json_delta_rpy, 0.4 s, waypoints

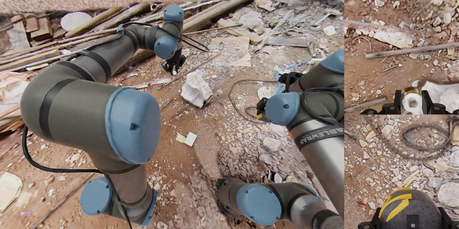R 336 -390 215, 0 -1 -100, -26 -96 1, 69. L 615 31 153, 0 0 -100, 50 -87 0, 28. Camera 80 9 776, 40 3 -92, 4 -100 -2

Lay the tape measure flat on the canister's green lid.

{"right": {"position": {"x": -1.3, "y": -127.4, "z": 30.3}, "rotation": {"roll": -0.1, "pitch": 0.0, "yaw": 0.0}, "grip": 0.33}, "left": {"position": {"x": -0.8, "y": -61.5, "z": 5.3}, "rotation": {"roll": 0.2, "pitch": -0.2, "yaw": -0.4}, "grip": 0.00}}
